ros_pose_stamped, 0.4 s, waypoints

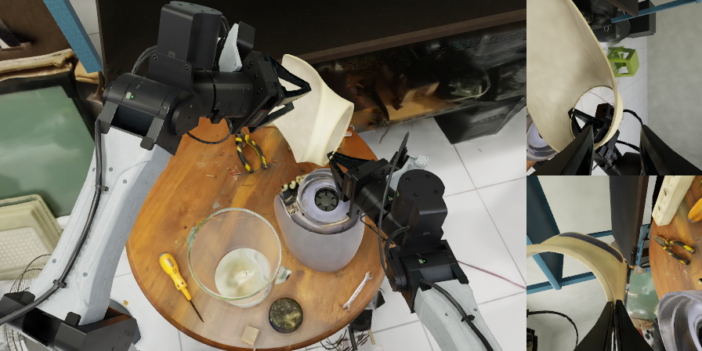R 356 -107 244, 81 53 -24, -26 -5 -96, 4. L 382 -30 384, 35 -79 -50, 6 -52 85, 41. Camera 19 -4 875, 44 3 -90, 1 -100 -2
right_pose: {position: {x: 0.3556, y: -0.1071, z: 0.2436}, orientation: {x: -0.673, y: 0.411, z: -0.267, w: 0.554}}
right_gripper: {position: 0.0037}
left_pose: {position: {x: 0.3820, y: -0.0303, z: 0.3839}, orientation: {x: 0.860, y: 0.112, z: 0.141, w: 0.478}}
left_gripper: {position: 0.0409}

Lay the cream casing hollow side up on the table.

right_pose: {position: {x: 0.3558, y: -0.1071, z: 0.2441}, orientation: {x: -0.674, y: 0.410, z: -0.268, w: 0.553}}
right_gripper: {position: 0.0000}
left_pose: {position: {x: 0.3884, y: -0.0495, z: 0.3672}, orientation: {x: 0.849, y: 0.094, z: 0.141, w: 0.500}}
left_gripper: {position: 0.0413}
